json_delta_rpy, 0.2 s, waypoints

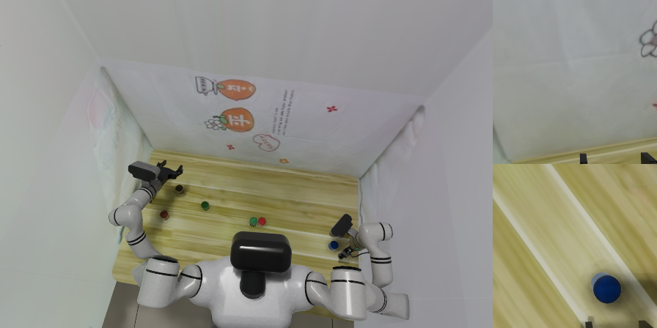R 173 -377 59, -1 0 -100, 76 -64 -1, 56. L 425 337 238, 80 -19 -57, -25 -97 -2, 64. Camera -45 16 1280, 43 2 -90, 6 -100 0

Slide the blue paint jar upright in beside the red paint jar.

{"right": {"position": {"x": 7.5, "y": 12.9, "z": -8.1}, "rotation": {"roll": 0.3, "pitch": -0.2, "yaw": 0.1}}}
